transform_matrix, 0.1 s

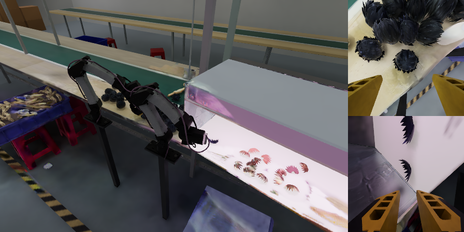R 139 -393 67, 72 9 -69, -67 -21 -71, 31. L 188 41 73, 34 -27 -90, -67 -75 -3, 94. Camera -605 -729 825, 68 42 -60, 53 -85 0
right matrix: 0.209 -0.667 0.715 0.139 -0.973 -0.212 0.088 -0.393 0.093 -0.715 -0.693 0.067; gripper: 0.031
left matrix: 0.663 -0.665 0.343 0.188 -0.610 -0.746 -0.267 0.041 0.433 -0.032 -0.901 0.073; gripper: 0.094

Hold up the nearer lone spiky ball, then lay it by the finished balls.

right matrix: 0.001 -0.760 0.650 0.152 -1.000 0.010 0.014 -0.400 -0.017 -0.650 -0.760 0.057
left matrix: 0.762 -0.455 0.460 0.195 -0.443 -0.885 -0.142 0.029 0.472 -0.095 -0.876 0.071; gripper: 0.089
